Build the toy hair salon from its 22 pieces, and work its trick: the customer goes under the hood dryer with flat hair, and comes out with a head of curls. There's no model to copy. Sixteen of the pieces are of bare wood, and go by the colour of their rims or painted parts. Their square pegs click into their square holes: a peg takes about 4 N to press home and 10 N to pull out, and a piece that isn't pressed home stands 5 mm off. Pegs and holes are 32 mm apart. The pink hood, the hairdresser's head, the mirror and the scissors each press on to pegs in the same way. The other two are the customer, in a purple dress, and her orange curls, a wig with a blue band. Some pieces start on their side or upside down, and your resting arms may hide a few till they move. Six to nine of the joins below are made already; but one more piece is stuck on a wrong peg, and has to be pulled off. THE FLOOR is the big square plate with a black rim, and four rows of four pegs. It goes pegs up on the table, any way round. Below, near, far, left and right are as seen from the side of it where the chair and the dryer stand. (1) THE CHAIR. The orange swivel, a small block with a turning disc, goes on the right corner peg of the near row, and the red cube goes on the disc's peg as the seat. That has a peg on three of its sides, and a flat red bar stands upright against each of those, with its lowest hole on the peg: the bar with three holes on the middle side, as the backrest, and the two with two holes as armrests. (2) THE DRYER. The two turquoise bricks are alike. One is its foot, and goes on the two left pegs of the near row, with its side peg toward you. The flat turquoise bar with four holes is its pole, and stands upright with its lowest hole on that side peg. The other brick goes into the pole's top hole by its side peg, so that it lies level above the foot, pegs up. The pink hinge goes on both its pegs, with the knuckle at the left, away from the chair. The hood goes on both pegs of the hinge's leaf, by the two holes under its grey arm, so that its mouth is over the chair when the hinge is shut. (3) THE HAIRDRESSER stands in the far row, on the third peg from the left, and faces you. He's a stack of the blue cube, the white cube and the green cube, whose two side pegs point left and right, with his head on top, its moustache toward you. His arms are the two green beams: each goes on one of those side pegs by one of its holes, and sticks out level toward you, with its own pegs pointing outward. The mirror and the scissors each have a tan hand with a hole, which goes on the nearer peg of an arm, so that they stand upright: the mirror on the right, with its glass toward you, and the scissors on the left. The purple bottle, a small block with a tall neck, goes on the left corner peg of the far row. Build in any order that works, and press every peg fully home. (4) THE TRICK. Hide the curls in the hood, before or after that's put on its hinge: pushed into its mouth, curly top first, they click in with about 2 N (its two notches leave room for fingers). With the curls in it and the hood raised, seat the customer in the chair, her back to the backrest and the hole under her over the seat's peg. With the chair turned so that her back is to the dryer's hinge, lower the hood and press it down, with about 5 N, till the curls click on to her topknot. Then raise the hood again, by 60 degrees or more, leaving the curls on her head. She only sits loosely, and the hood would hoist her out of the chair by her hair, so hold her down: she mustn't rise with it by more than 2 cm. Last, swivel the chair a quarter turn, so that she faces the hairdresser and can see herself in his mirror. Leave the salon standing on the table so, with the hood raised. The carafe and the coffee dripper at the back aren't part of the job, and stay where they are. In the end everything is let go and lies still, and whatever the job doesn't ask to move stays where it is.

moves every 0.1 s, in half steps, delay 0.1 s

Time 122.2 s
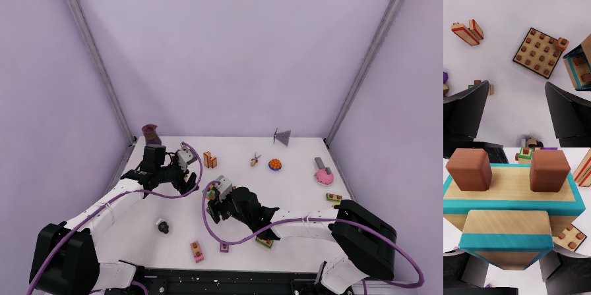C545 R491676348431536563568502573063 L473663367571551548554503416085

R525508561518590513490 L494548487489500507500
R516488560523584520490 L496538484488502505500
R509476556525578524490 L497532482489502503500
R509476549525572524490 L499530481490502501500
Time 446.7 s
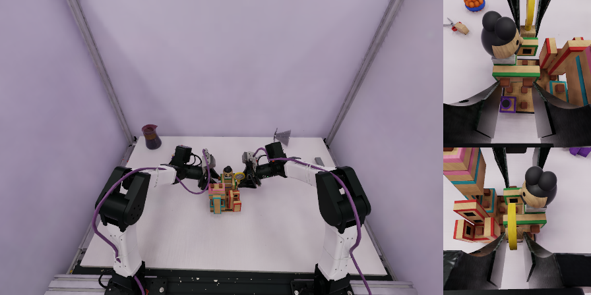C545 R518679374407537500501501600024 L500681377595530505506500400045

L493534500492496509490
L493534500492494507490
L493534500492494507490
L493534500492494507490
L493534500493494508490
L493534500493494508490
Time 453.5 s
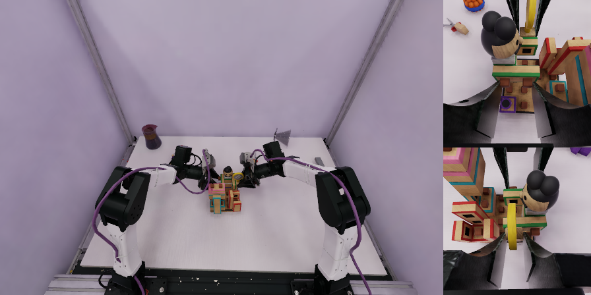C545 R517679374409541501500498600024 L500681377595530505505500400045

R516504521505508496490 L488526481482500503490
R502500504500502500490 L490516494490498501490
R488496489498496503490 L493506508500498500490
R490496490498496503514 L494504510
R492496493499496502512 L495502513503496499490
R498496496499498502511 L493502512
R496496495 L494502510
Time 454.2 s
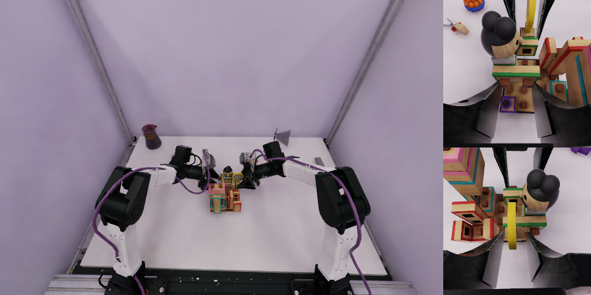C545 R517679374409541501500498600035 L500681377595530505505500400045

R510490494500500504500 L494502510
R523484492 L494502510
R553474489500506504500 L494502510
R575468481498508503500 L494502510
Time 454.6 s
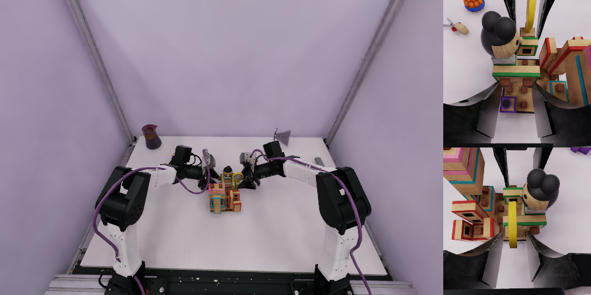C545 R518678374409542502501497600035 L500681377595530505505500400045

R580476489494524494500 L494502510
R569486496491536483500 L494502510
R545504505488550477500 L494502510
R529516517484564475500 L495502509
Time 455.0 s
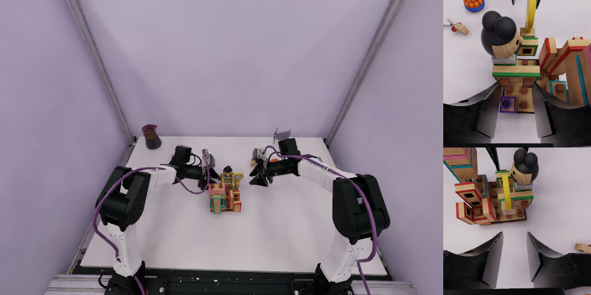C545 R531673375413546516515494599035 L500681377596529505505500400045

R521522533483574481506 L495502509
R514522545485580487506 L495502509
R513520558487584495507 L495502509
R516516565489588498500 L495502509
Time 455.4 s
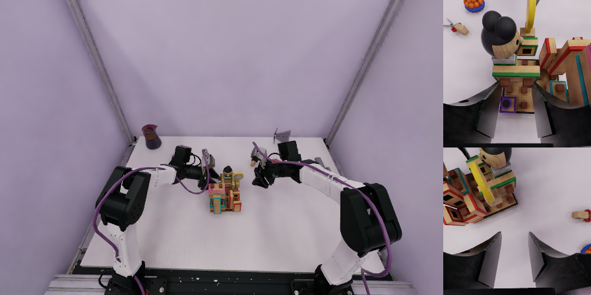C545 R535676377428559537545497590040 L500681377596529505505500400045

R516514569491590504505 L495502509
R516512572492592509500 L496502507
R514518572493592512505 L496502507
R513524577492592514500 L496502507
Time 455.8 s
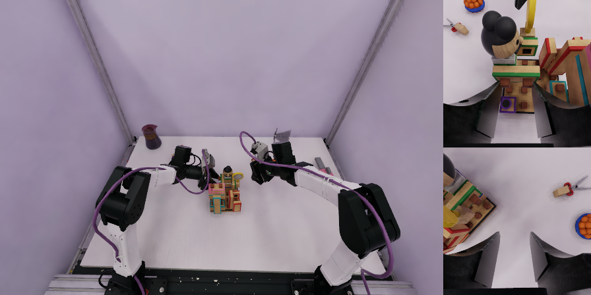C545 R538677385450563560576499565045 L500681377596529505505500400045

R509528581491592516500 L496502507
R505520588494592515500 L496502507
R502514589495590513500 L496502507
R502518584494588510500 L498502508
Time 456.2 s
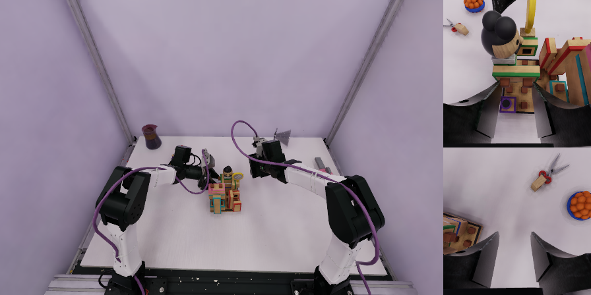C545 R539680395476566572596504529048 L499681377596529505505500400045

R505528572493582505500 L498500508
R506540561490578501500 L496502507
R508544551490572497500 L496500507
R508544546492566493500 L498502508
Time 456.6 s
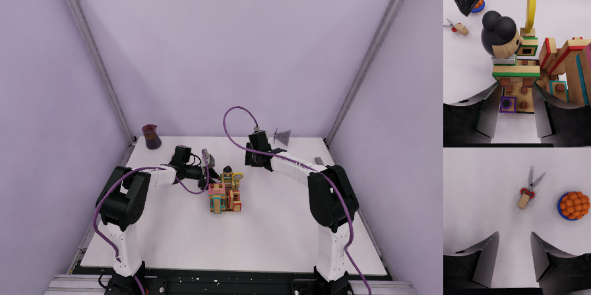C545 R539680408502566575600506492048 L499681377596529505505500400045

R509542537495560493500 L498500508
R510540531498554492500 L499502506
R512548523499544490500 L499502506
R511556520499536490500 L499500506
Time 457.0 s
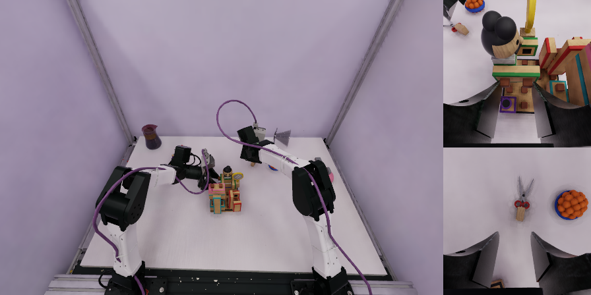C545 R539682415523566571594503467048 L499681377596529505505500400045

R510562510500526493500 L498500508
R508564507499518495500 L499502506
R503550502499510497500 L499502506
R499538502499508497500 L498500508
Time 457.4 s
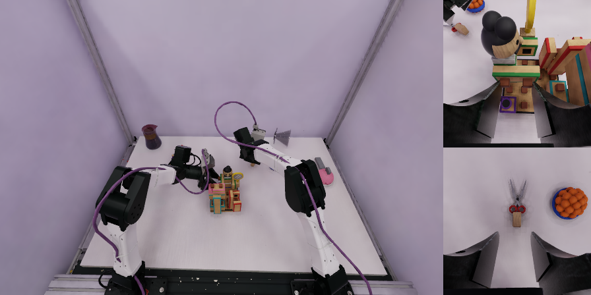C545 R541687417532566568590500457048 L499681377596528505505500400044

R499534502501506498500 L498500508
R497534501 L499502506
R497534501 L499502506
R497534501 L498502508
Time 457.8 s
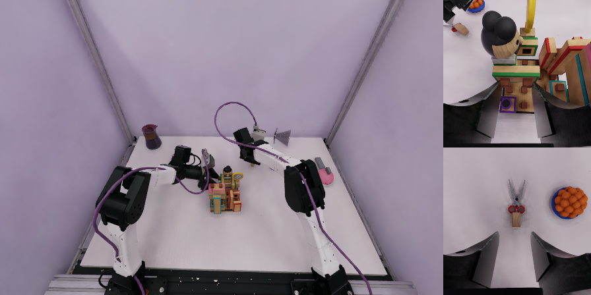C545 R541687417533566568590500456048 L499681377596528505505500400044

R497534501 L499502506
R497534501 L499500506
R497532501 L499500506
R496528500 L499500506
R496516500 L498502508
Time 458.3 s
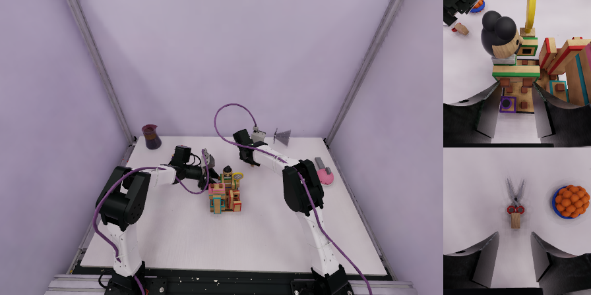C545 R541690418534565567589500455048 L499681377596528505505500400044

R496502502 L498500508
R498494503 L499500506
R499494502 L499500506
R499494502 L499500506
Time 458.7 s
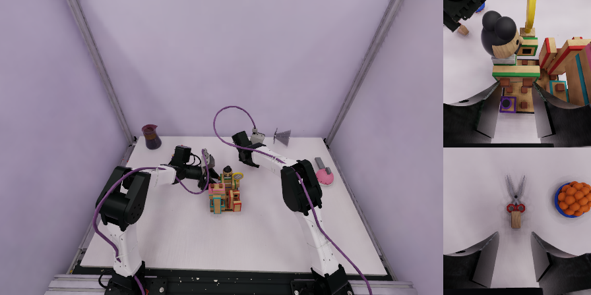C545 R541692417535565567589499454048 L499681377596528505505500400044

R499494502 L499502506
R499494502 L499502506
R500494500 L499500506
R499496502 L499502506
R499496502 L499502506
R499494502 L498502508
R500494500 L498502508
R500494500 L499500506
R500496500 L499502506
R499494502 L499502506
R499502506502498501491 L499502506
R499510513506498501491 L499500506
R502520517506496501492 L499502506
R505530515 L499502506
R505524515 L499502506
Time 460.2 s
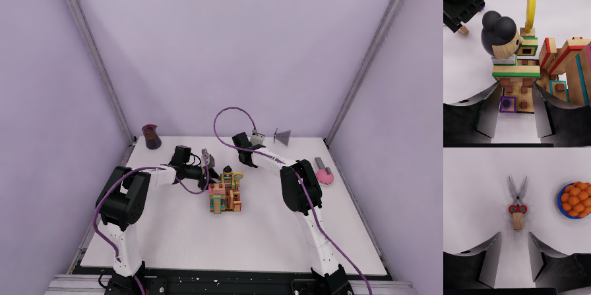C545 R540694418534564569589501454039 L499681377596528505505500400044

R509518512 L499500506
R511512513502496497500 L499500506
R513512510 L499502506
R515514511 L499502506
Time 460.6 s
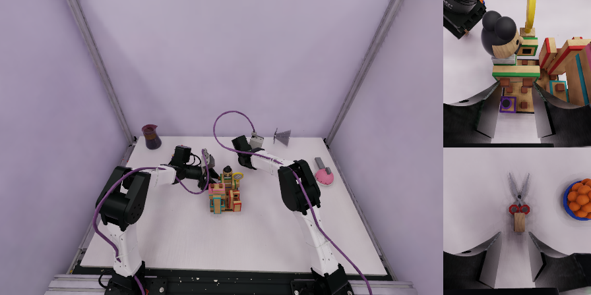C545 R540698419534564569589502455038 L499681377596528505505500400044

R516512509 L499500506
R517512507 L498500508
R517514507498498496500 L499502506
R515510506 L499500506
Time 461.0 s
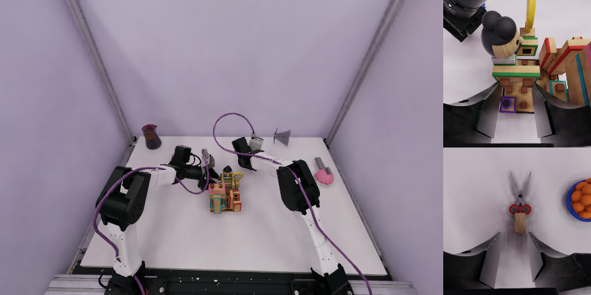C545 R540700419533563570590501456038 L499681377596528505505500400044

R513506505 L498502508
R512500507 L499500506
R512494507 L499502506
R512494507 L499502506
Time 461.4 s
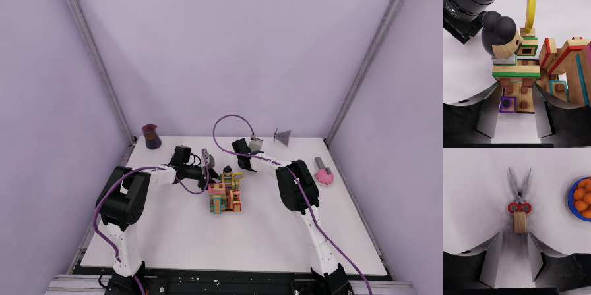C545 R540702419534564569590500456038 L499681377596528505505500400044

R512494507 L499500506
R514494508 L499502506
R514494508 L499500506
R512494507 L499502506
R510494506 L499500506
R510494506 L499500506
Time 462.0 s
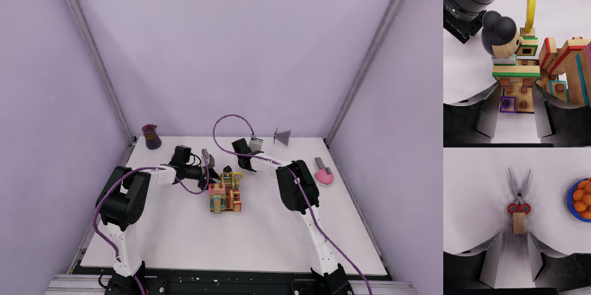C545 R540702419534564569590500457038 L499681377596528505505500400044

R508494507 L499500506
R504494505 L499502506
R500494504 L499502506
R496494502 L499500506
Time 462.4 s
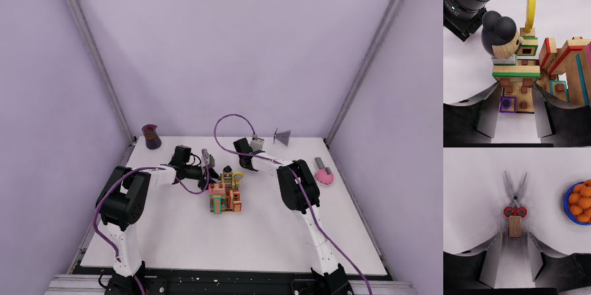C545 R542702419535563569590499456038 L499681377596528505505500400044

R495494501 L498500508
R495494501 L499502506
R495494501 L499500506
R495494501 L499502506
R495494501 L499502506
R496494502 L499502506
R496494502 L499502506
R496494502 L499502506
R495494501 L499502506
R496496502 L499500506
R499494506501498503494 L498500508
R502494508502500501494 L499500506
R500494507502500501491 L499500506
R500494507502500501495 L499500506
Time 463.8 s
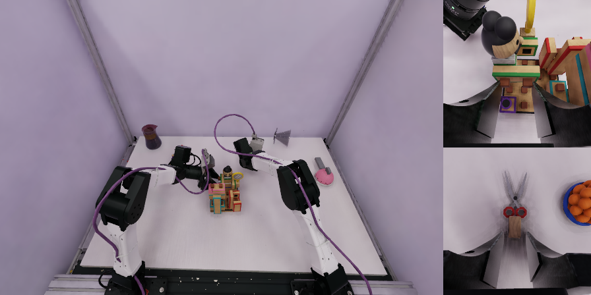C545 R542702420535563569590498456032 L499681377596528505505500400044

R499494506 L499500506
R499494506 L499500506
R499494506 L499502506
R499494506 L499500506
R499494506501500503472 L499500506
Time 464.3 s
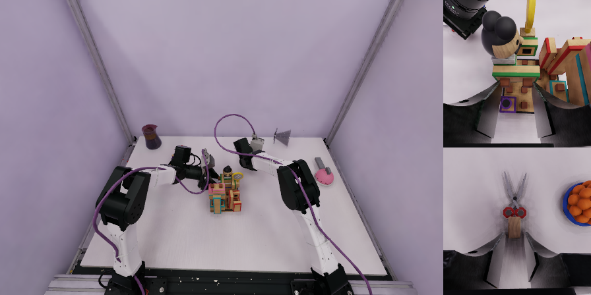C545 R542701420535563569590498456029 L499681377596528505505500400044

R499494506501500503472 L499500506
R499494506501500503483 L499502506
R499496506501500503485 L499500506
R498498503499498502485 L499500506
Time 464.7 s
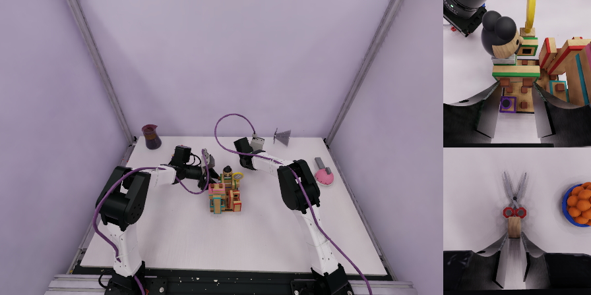C545 R543701420535563569590499456016 L499681377596528505505500400044

R496498502500498500485 L499500506
L499500506
L499502506
L499500506
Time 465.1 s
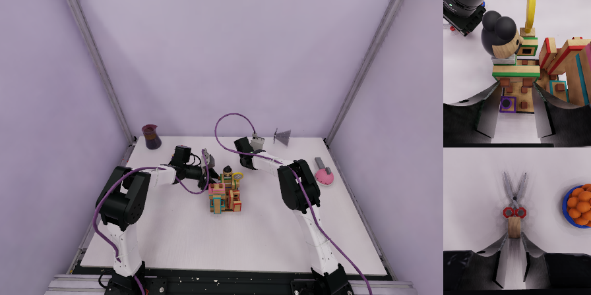C545 R542701421534563570590499457016 L499681377596528505505500400044

L499500506
L499500506
L499500506
L499500506
L499502506
L499502506
L499500506
L499500506
R500488500 L504488500504502498490
R500472500 L510474494504506493490
R491446492500494504490 L510476494504506493514
R485426482500486507490 L509476496504506493510
R463402460505468515490 L509476496506506494510
R446370446512452523490 L513472494507508492500
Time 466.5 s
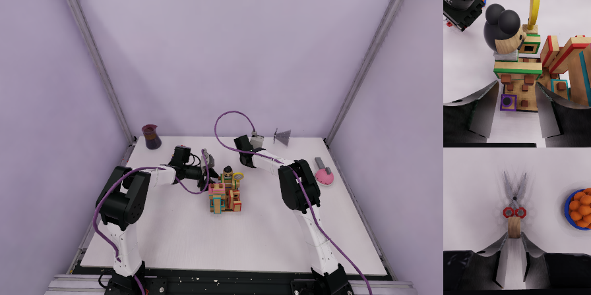C545 R541698421531564570591500460016 L498683378595530507507499400055

R425346438522440529490 L504466486508510491500
R401334443533432535490 L488466484508508491500
R384346440540428535490 L457466482508502491500
R375364433541428533490 L435458481510500490500
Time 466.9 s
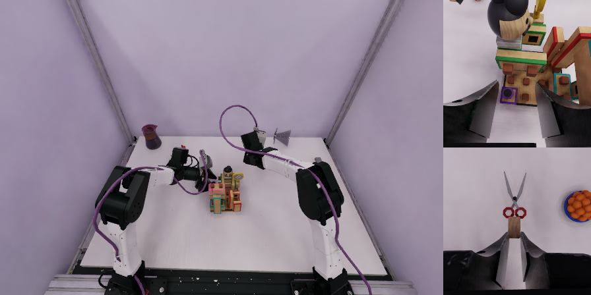C545 R535681412505562578598513483016 L495686378594531509511495401055

R377378429540430527490 L443432483495490488500
R381380429541432526490 L460402489482484483500
R390384430536436521490 L489380491467478477500
R397388430533438519490 L502380489455474474500
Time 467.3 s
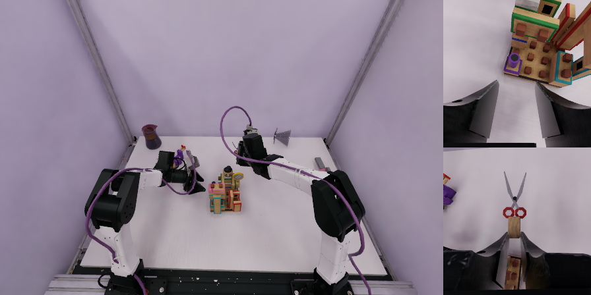C545 R519667402473549583596525516016 L481686378592533519525485404055

R405398432527442513490 L508382491444470473500
R412412429521442507490 L511380493440468472500
R423426430516446505490 L515372495439466470500
R428430433512450503490 L518358501442466469500
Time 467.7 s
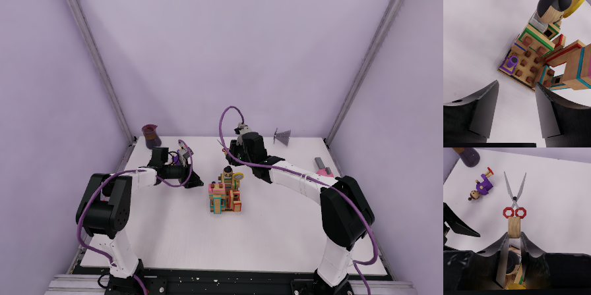C545 R507657395451540577587526542016 L479679378590534528542454422055

R436428438511456504490 L520348505446466466500
R443426442511460504490 L522346506447466467500
R453432445511464504490 L522350501453468466500
R462440450510468503490 L523356497454472467500
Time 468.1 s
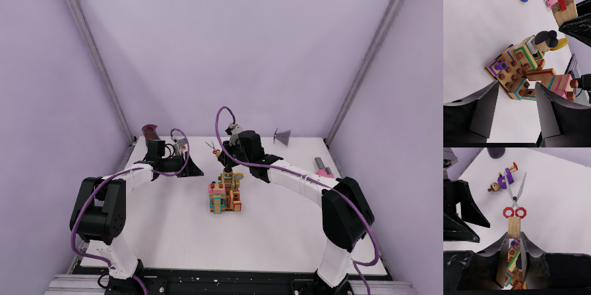C545 R498653389438539568578525558016 L479668380586536537551428453055

R473446459507478504490 L522360494462476466500
R482450467506484506490 L520360493468478468500
R486454471506488506490 L519364490474482469500
R490456473506490506490 L520366489480484470500
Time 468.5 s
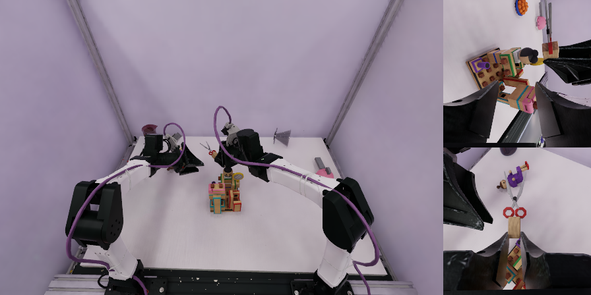C545 R496652386433539563573524564016 L479659382582538544548413485055

R491456476508492507490 L527376493487490474500
R491454476508492507490 L537388496495494476500
R490454478508492507490 L545404498504500481500
R490454478508492507490 L553418496512506486500
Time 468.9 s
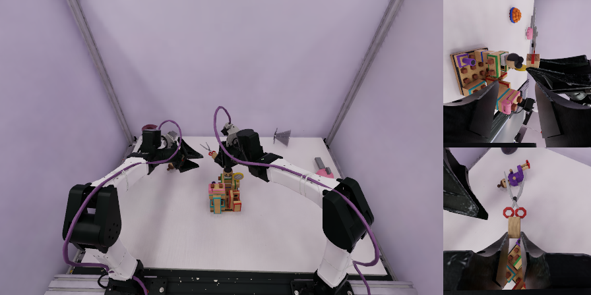C545 R495652386432539562573524564016 L479652384579538548541409506055

R490454478508492507490 L548422493518510489500
R490454478508492507490 L543422490524514491500
R491454479508492507490 L535422492526514492500
R491456479508494507490 L531424490526516492500
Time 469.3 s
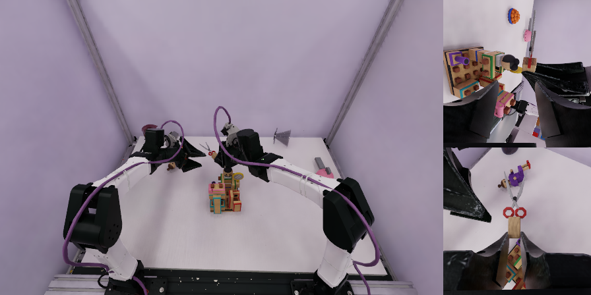C545 R495651386432538562572524565016 L482652384578540549539409511055

R495468485504496505490 L531424490526516492500
R498484492 L531424490526516492500
R498494496 L532428488526516492500
R498496496 L530428487526516492500
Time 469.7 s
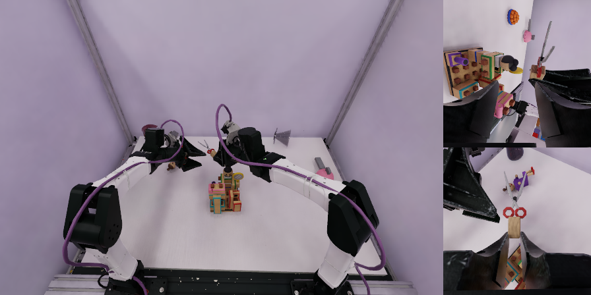C545 R495647384430536562571523567016 L482651384578539549539409511055

R498494496 L530430487526516492500
R498496496 L530428487526518492500
R498494496 L530430487526518492500
R498496496 L530430487526518492500
R498494496 L530430487526518492500
R498496496 L530430487526518492500
R498496496 L530430487526518492500
R498494496 L528434488526516492500
R498494496 L522448485520514493500
R498496496 L516464484514510496500
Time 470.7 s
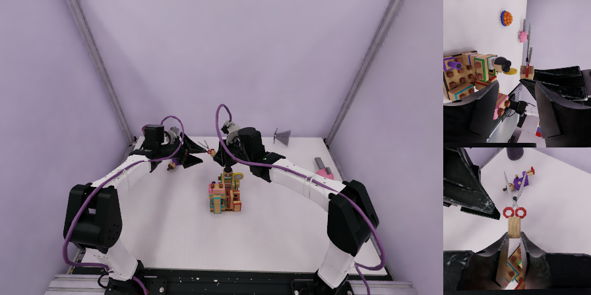C545 R495647384430536562571523567016 L483646385580535549537407505055

R498494496 L508472486511508497500
R498494496 L505472487510506499500
R498494496 L504474489510506499500
R498496496 L505474487508506498500
R498494496 L505474487508506498500
R498496496 L505476487508506498500
R498494496 L505476487508504498500
R498496496 L511480497506504497500
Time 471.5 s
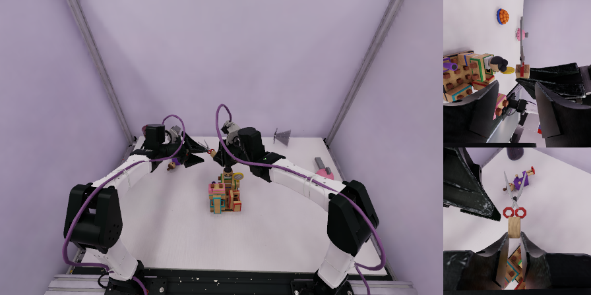C545 R495647384430536562571524567016 L484645385581533548537407503055

R498496496 L515486506503502495500
R498494496 L525488509502502492500
R498496496 L532492509501502491500
R498496496 L528500507500502493500
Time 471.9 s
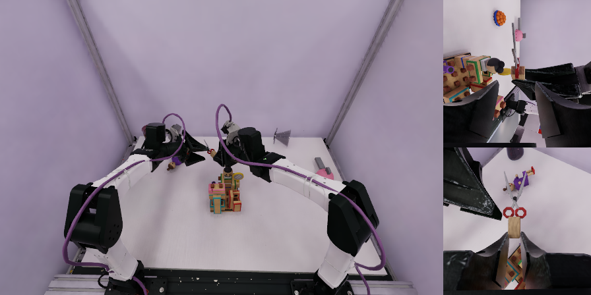C545 R495647384430536562571524567016 L486644386582531549535406500055

R498494496 L524504507
R498494496 L519504507
R498496496 L519506507499502497500
R498496496 L518508508
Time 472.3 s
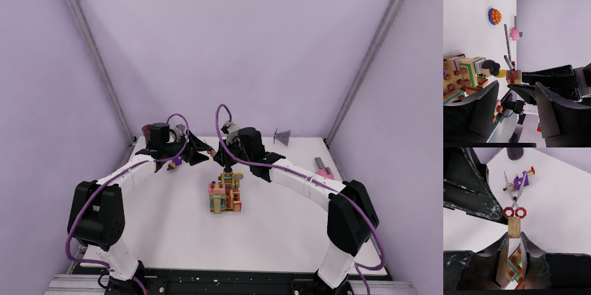C545 R495647384430536562571524567016 L489644386583529547533406500055

R498494496 L519510507498500499492
R498496496 L518506506498500499492
R498494496 L513502505500500500494
R498494496 L508502507
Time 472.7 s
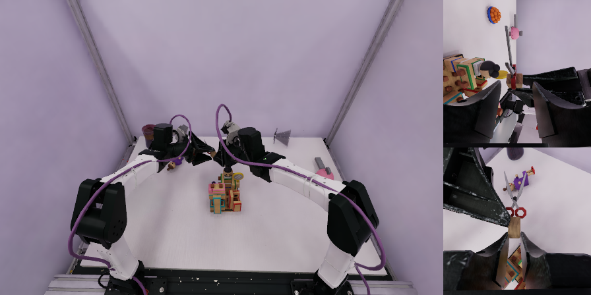C545 R495647384430536562571524567016 L492645386584529546532405500047

R498494496 L505502507
R498494496 L503502506
R498494496 L504502505
R498494496 L502502504
R499496497 L502504504
R499496497 L502504504
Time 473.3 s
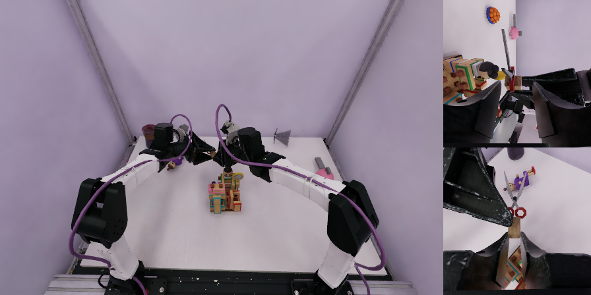C545 R494647384430536561570524567016 L492645387584528546532405500047

L502504504
R500496500 L502504504
L502504504
R500496500 L502504504
L502504504
hold
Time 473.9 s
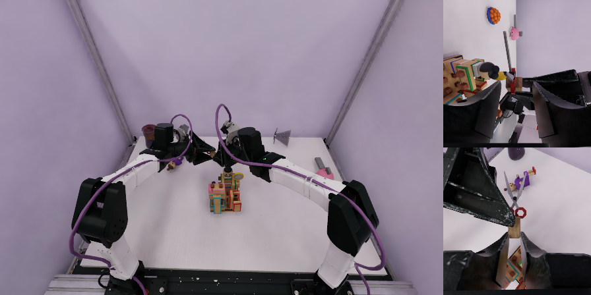C545 R494646384429536561570524567016 L492645387584529546532405500047

hold
hold
hold
L502498497500500500491
L504498493502500501491
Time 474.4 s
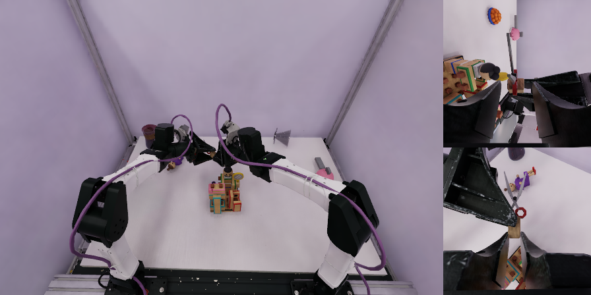C545 R494646383429535561570524567016 L493646387584529546533405500046

L504498493502500501489
L503498495500500500495
L500498496
L498498496
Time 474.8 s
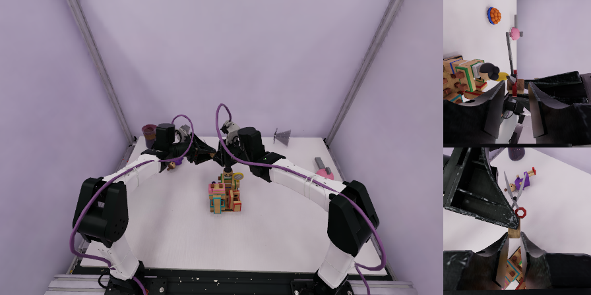C545 R494646383429535561570524567016 L493646387584529546533406500035

L499498495
L499498495
L498498496500500500466
L498498496500500500466
L498498496500500500477
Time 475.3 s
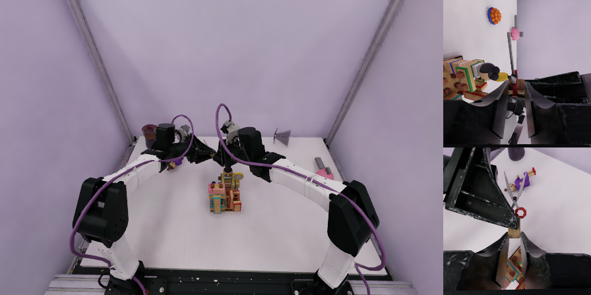C545 R494646383429535561570524567016 L493646387584529546533406500023

L499498495502500501477
L499498495500500500477
L499498495
L499498495
L499498495
L499498495
L499498495
L499498495
L499498495
L499498495
L499498495
L499498495
L498498496
L499498497
hold
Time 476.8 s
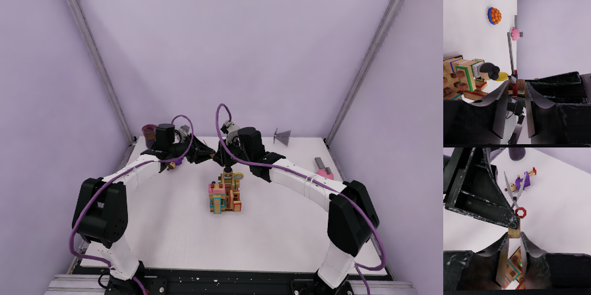C545 R494646383429535561570524567016 L493646387583529547533406501023

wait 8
R502500501500500500523
R502500501500500500523
R502500501500500500521
hold
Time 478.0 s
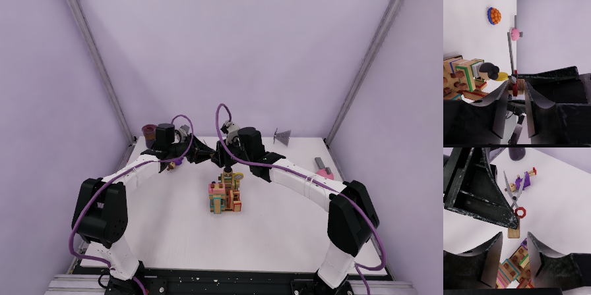C545 R494646383429535561570524567037 L493645387583529547533406500023

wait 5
R512496491
R523490481
R545492466501494494500
R565502455502488485500
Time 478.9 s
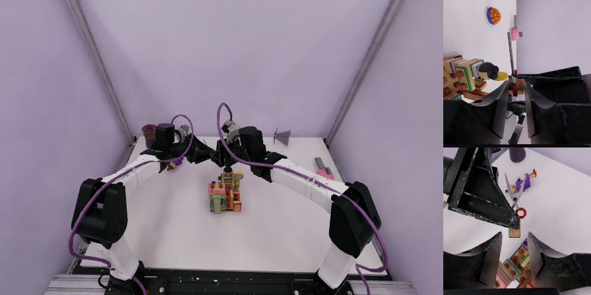C545 R495643382429534562570524568038 L493645386583529547533406500023

R585538457503468467500 L498510499511506504490
R595570463506454453500 L495516497520510509490
R605602466509438448500 L492530493537520516490
R606622457509426448500 L492540491548526521490
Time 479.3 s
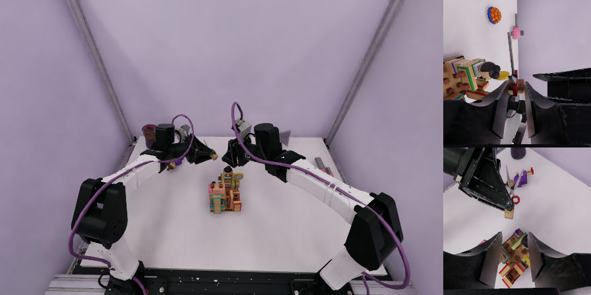C545 R507640379426537557564512576038 L493646386584529545535406495023

R601630452512416459500 L489550487559532525490
R595626451514412471500 L486554488566536526490
R576624456506412490500 L483556490571538525490
R560630460496414502500 L479556493575540527490
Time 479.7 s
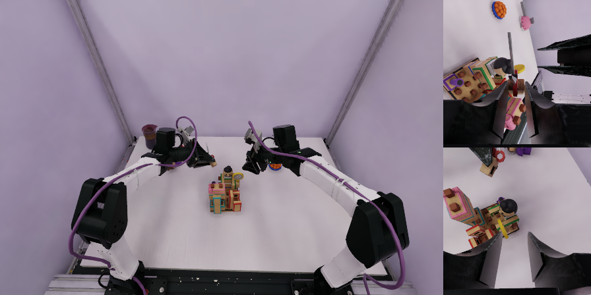C545 R524652377421548538539492592038 L493652382588528539542415467023

R542628464486424517500 L478560494576542525490
R533606466485434530500 L479562493574544524490
R498572464487452534500 L481568489570544522490
R467550465490466533500 L481574485566546522490
